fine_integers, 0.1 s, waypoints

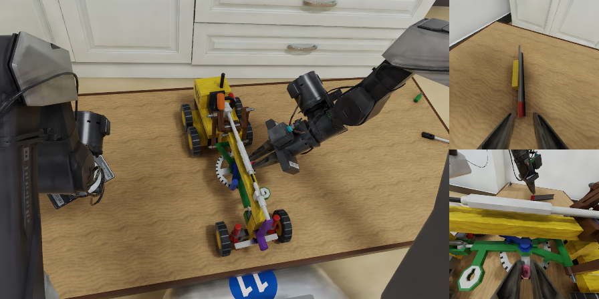R 336 -28 375, 2 71 -71, 99 9 13, 13. L 346 320 348, 46 21 -87, 45 -89 3, 25. Camera -39 181 992, 54 -20 -81, -19 -97 12
33603,-2751,37466,-16500,-19142,-8184,1261,34561,31964,34825,-28624,-6927,-7771,2523

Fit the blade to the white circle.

33623,-2782,37437,-16430,-19056,-8246,0,34504,32518,34407,-28545,-7276,-7730,2614
